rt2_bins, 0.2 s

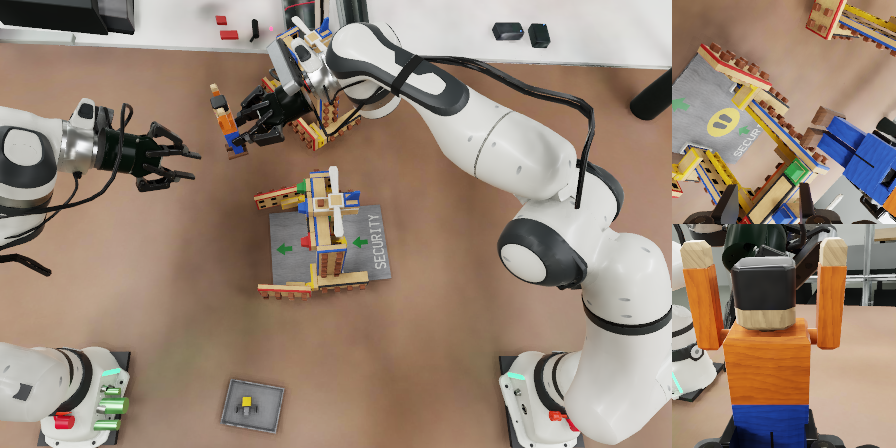R 479 175 346, -35 86 -36, 94 34 -10, 43. L 405 261 336, 14 -78 -61, 70 -35 62, 44. Camera -12 -4 1117, 35 -4 -93, 0 -100 4

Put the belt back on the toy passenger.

0 128 128 128 128 128 128 246 108 128 109 159 86 69 130
